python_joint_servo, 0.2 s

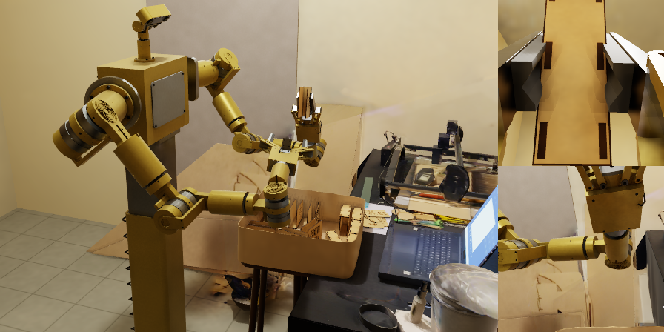R joints -51 81 104 -56 92 102 -74, 466 -17 368, -19 98 8, 97 20 -15, 91. L joints 44 97 -105 -48 -127 79 101, 485 105 476, 6 -60 80, -100 -10 0, 28. Camera 936 -1677 903, -32 88 -34, 94 34 0
right.servo_j([-0.889, 1.406, 1.822, -0.982, 1.614, 1.786, -1.293])
right.gripper.move(0.091)
left.servo_j([0.765, 1.692, -1.832, -0.830, -2.210, 1.382, 1.755])
left.gripper.move(0.028)

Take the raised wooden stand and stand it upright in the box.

right.servo_j([-0.890, 1.470, 1.848, -0.901, 1.667, 1.742, -1.445])
left.gripper.move(0.018)
